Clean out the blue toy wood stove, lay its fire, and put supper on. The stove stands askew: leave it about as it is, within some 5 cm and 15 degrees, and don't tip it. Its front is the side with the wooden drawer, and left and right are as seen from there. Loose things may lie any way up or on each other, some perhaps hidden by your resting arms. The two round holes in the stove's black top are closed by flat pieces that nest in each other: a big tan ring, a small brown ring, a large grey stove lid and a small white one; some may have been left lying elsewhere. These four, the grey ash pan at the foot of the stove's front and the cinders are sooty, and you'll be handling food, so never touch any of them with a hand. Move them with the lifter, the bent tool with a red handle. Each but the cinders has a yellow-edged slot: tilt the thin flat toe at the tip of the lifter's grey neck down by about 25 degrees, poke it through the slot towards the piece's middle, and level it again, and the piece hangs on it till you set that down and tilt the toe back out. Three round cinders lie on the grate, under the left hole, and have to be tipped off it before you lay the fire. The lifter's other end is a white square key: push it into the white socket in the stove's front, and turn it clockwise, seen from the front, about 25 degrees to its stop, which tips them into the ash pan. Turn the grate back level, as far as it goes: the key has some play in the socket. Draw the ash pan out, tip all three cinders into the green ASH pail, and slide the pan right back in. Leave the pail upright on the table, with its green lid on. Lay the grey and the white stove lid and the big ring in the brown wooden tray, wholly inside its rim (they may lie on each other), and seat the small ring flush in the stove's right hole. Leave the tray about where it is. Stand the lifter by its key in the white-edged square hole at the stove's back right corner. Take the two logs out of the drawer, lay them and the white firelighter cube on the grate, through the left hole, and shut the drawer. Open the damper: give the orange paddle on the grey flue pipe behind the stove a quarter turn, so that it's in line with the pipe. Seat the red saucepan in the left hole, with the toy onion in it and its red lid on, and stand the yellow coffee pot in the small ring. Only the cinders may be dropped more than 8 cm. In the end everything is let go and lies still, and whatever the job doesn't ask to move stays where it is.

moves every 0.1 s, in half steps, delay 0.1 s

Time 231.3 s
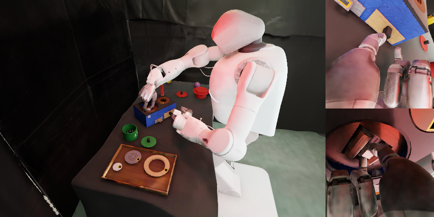C535 R479678499498600497579503561019e562605545 L523684493439518577578500562028e566636378

hold
hold
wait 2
R500492500
R500486500
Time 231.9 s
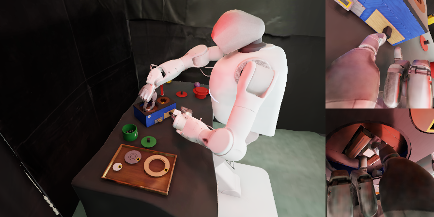C535 R478678499498600497579503561023e562605545 L523684493439518577578500562028e566636378

R501484502
R501482502
R499480502
R499478502
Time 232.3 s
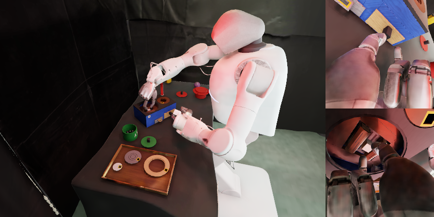C535 R479674499498600497579503561023e563602547 L523684493439518577578500562028e566636378

R499476502
R499476502
R499488502
hold
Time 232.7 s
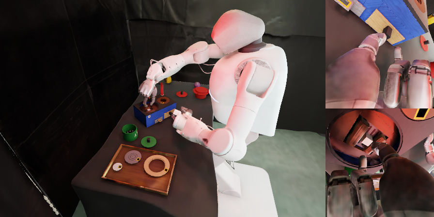C535 R479670499498600497579503561023e563600548 L523684493439518577578500562028e566636378

hold
hold
R501498504e503498505
R504490516495500503500e508494521
R507478531492498506500e517490541
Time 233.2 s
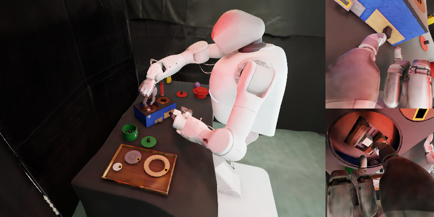C535 R479669500498600496579504561023e564599550 L523684493439518577578500562028e566636378

R513470546489498509500e527486556
R519458554484498512500e539482570
R527446563481498515500e551478578
R537436564478496518500e565474582
